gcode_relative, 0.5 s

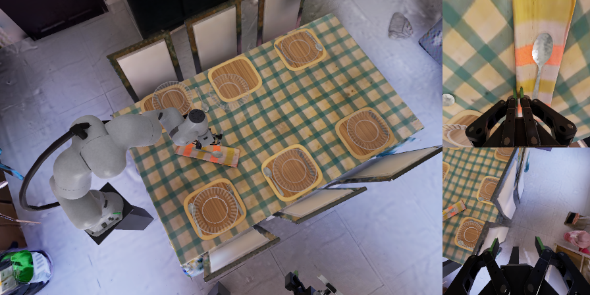R 354 -440 401, 48 1 -88, 2 -100 -1, 88. L 558 267 23, 0 0 -100, -86 -51 0, 9. Camera 282 -116 1412, 22 19 -96, 67 -75 0

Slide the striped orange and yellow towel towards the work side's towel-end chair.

T1 G91 G1 X0.0 Y0.0 Z0.0 A0.0 B0.0 C0.0 S87.6
T2 G91 G1 X-1.2 Y0.5 Z8.7 A0.2 B0.4 C0.0 S29.2
